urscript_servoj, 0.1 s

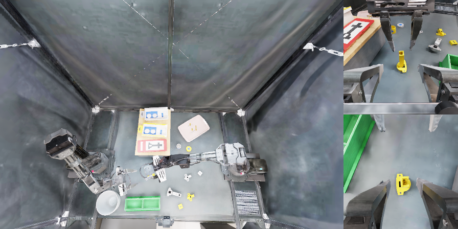R joints 2 24 2 27 27 -40, -64 107 96, -23 60 -76, 93 36 0, 38. L joints -56 -13 62 -102 -60 49, -89 188 124, 28 -81 -51, -95 -32 -1, 63. Camera -164 1 1135, 44 -2 -90, 1 -100 3
servoj([0.0427, 0.4195, 0.0337, 0.4708, 0.4754, -0.6910]) # right
rq_move(100) # right
servoj([-0.9848, -0.2233, 1.0892, -1.7763, -1.0523, 0.8547]) # left
rq_move(0) # left

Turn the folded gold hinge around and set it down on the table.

servoj([0.0416, 0.4467, 0.0229, 0.4954, 0.4673, -0.7252]) # right
rq_move(101) # right
